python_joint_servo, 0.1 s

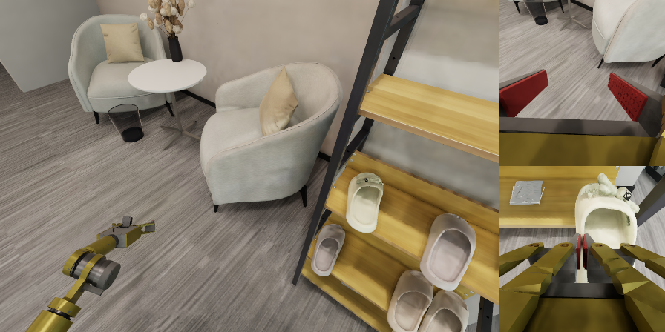R joints -106 87 -132 15 -96 -49 -4, 185 -540 207, 50 -43 -75, -64 -77 0, 3. L joints -79 -91 106 -100 20 44 -23, 565 410 538, 74 -1 -67, 0 -100 1, 83. Torso joints 80. Base. Camera 61 -1 1341, 71 -1 -70, -1 -100 0
right.servo_j([-1.848, 1.518, -2.310, 0.263, -1.672, -0.864, -0.063])
right.gripper.move(0.003)
left.servo_j([-1.378, -1.580, 1.854, -1.743, 0.348, 0.765, -0.404])
left.gripper.move(0.083)
torso.move(0.080)
base.move(0.000, 0.000, 0.000)

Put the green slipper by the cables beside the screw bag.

right.servo_j([-1.798, 1.536, -2.338, 0.162, -1.691, -0.856, 0.010])
right.gripper.move(0.000)
